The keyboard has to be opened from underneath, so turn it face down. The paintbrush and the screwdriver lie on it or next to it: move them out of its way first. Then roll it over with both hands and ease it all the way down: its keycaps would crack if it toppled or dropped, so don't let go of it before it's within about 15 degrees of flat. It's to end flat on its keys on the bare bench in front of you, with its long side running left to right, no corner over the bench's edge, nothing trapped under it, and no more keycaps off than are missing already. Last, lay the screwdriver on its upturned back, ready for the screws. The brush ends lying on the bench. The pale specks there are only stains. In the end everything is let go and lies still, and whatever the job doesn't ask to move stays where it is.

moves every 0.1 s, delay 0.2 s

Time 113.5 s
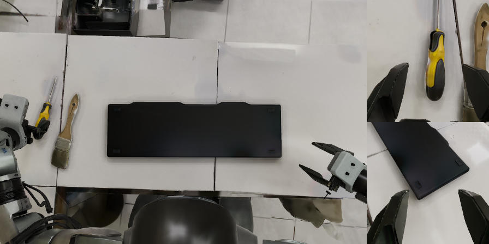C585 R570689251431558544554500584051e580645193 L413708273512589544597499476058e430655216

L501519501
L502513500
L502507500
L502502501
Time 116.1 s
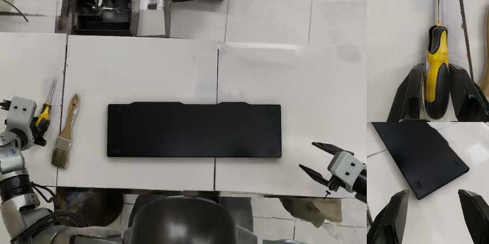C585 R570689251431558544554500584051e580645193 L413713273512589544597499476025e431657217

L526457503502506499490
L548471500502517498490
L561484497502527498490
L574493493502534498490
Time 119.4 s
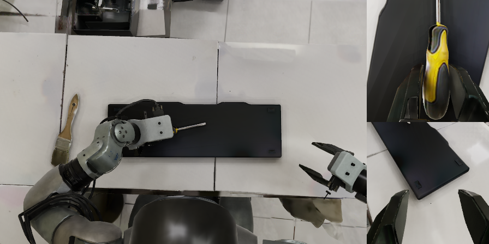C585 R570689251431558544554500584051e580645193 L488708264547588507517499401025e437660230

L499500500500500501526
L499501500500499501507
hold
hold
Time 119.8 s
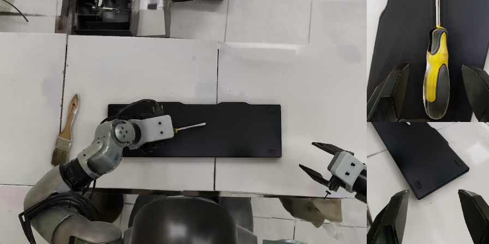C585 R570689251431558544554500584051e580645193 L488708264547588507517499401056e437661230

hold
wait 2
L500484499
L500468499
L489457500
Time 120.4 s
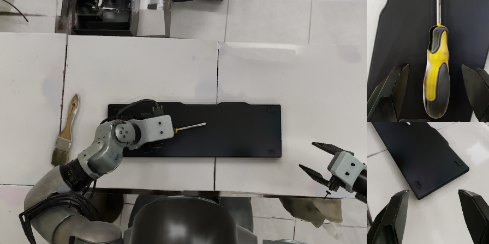C585 R570689251431558544554500584051e580645193 L488708264546588507517499402056e437659230

L477457499
L459460500
L448463502
L453469503
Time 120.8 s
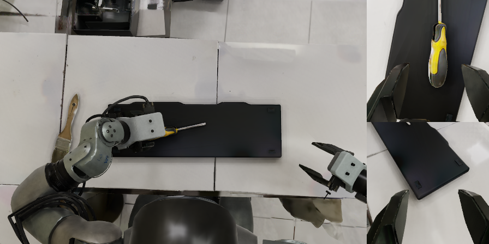C585 R570689251431558544554500584051e580645193 L479694264544589507518499402056e432653229

L466472508502501496500
L484480508503501496500
L493488506502501498500
L499494504
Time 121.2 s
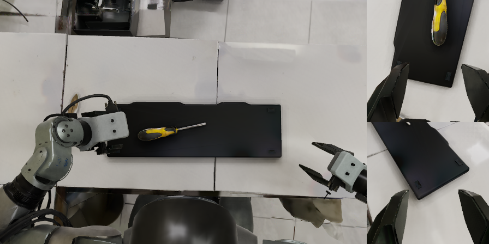C585 R570689251431558544554500584051e580645193 L465686264546589507518498402056e426644221

L499497502
L498498501
L498499500
hold
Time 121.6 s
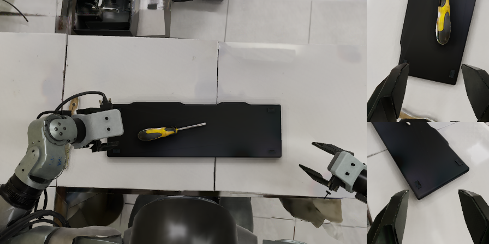C585 R570689251431558544554500584051e580645193 L465685265547588508517500401056e426643221

hold
hold
hold
hold
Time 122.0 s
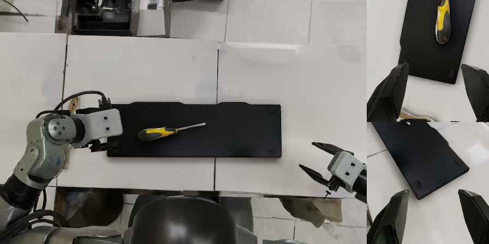C585 R570689251431558544554500584051e580645193 L465685265547588507517499401056e425643221

hold
hold
hold
hold
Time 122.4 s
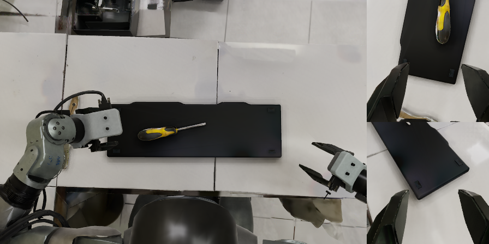C585 R570689251431558544554500584051e580645193 L465685265547588507517499401056e425643221

hold
hold
hold
hold
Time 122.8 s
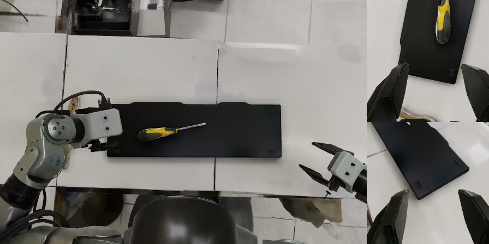C585 R570689251431558544554500584051e580645193 L465685265547588507517499401056e425643221

hold
hold
hold
hold
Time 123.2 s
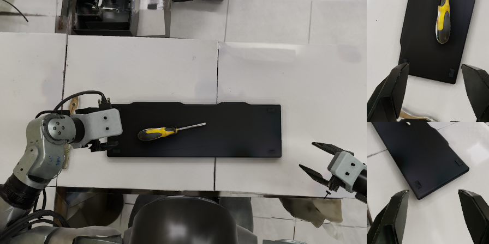C585 R570689251431558544554500584051e580645193 L465685265547588507517499401056e425643221

done
